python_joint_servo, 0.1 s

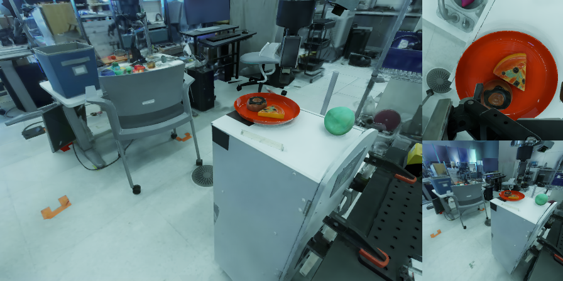R joints -16 15 16 -116 -8 131 -27, 593 -14 509, 0 -2 -100, -53 85 -2, 88. Camera 330 464 687, 61 -53 -59, -67 -74 -2
arm.servo_j([-0.281, 0.266, 0.277, -2.027, -0.137, 2.285, -0.478])
arm.gripper.move(0.088)

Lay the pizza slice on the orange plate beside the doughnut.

arm.servo_j([-0.299, 0.223, 0.287, -2.052, -0.087, 2.264, -0.530])
